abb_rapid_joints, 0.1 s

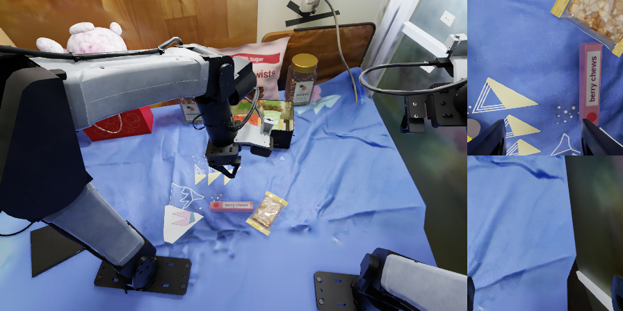R joints -19 68 78 -76 0 -17, 236 -310 237, 38 -13 -92, -6 -99 11, 97. L joints -32 93 71 -67 10 57, 229 55 103, -7 -15 -99, -100 -1 8, 54. Camera -76 -2 542, 60 10 -79, 10 -99 -5
T_ROB_R: MoveAbsJ [-18.5,67.8,77.8,-76.2,-0.2,-16.7], vmax, fine, tool0;
T_ROB_R: g_MoveTo 97.5;
T_ROB_L: MoveAbsJ [-31.9,92.9,71.3,-67.4,9.6,57.1], vmax, fine, tool0;
T_ROB_L: g_MoveTo 53.8;

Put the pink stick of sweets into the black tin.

T_ROB_R: g_MoveTo 98.2;
T_ROB_L: MoveAbsJ [-38.9,85.9,63.8,-66.1,3.9,48.4], vmax, fine, tool0;
T_ROB_L: g_MoveTo 52.8;
